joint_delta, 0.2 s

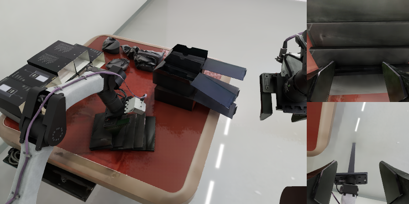R joints -11 85 111 -88 -4 -8, 273 -357 314, 47 -3 -88, -3 -100 1, 75. L joints -20 135 116 -63 19 66, 436 119 39, 0 -35 -94, -100 -3 1, 83. Camera -153 -63 772, 70 5 -71, 7 -100 0

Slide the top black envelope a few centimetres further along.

R500500500500500500501 L500501518485501500499
